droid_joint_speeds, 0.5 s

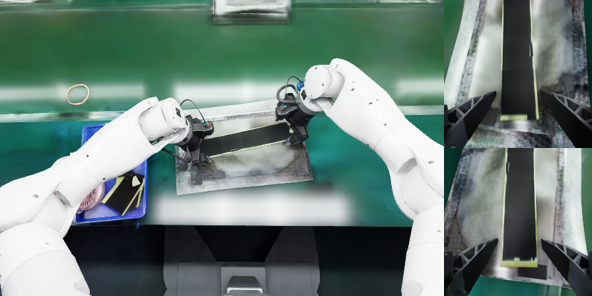R joints -26 -59 12 -57 4 6 71, 490 -131 24, -8 33 -94, 97 23 0, 80. L joints 30 -45 -7 -86 -23 40 -46, 436 116 24, 7 -33 -94, -98 -20 0, 80. Camera 125 11 832, 35 6 -93, 1 -100 -6

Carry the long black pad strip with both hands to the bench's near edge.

[-0.01, -0.01, 0.00, 0.02, 0.00, -0.01, -0.01, 0.01, 0.01, 0.00, 0.00, 0.01, 0.00, -0.01, 0.01, 0.00]
